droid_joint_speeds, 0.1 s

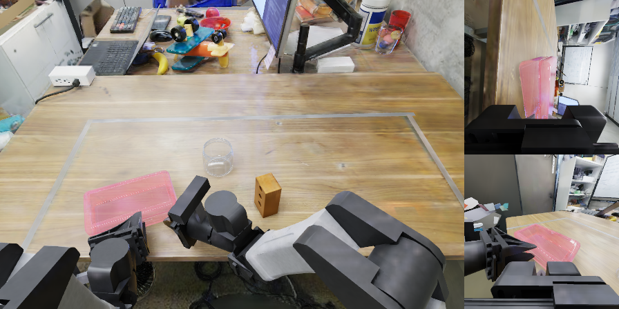R joints 45 126 63 52 -16 -4, 363 181 38, 46 87 -20, 88 -47 1, 0. L joints -5 100 11 69 -22 -97, 364 241 48, 90 30 -31, 30 9 95, 26. Camera 14 36 631, 68 0 -73, -2 -100 -1

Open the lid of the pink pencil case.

[0.07, 0.25, 0.35, -0.10, 0.08, 0.02, 1.00, 0.00, 0.00, 0.00, 0.00, 0.00, 0.00, 1.00]
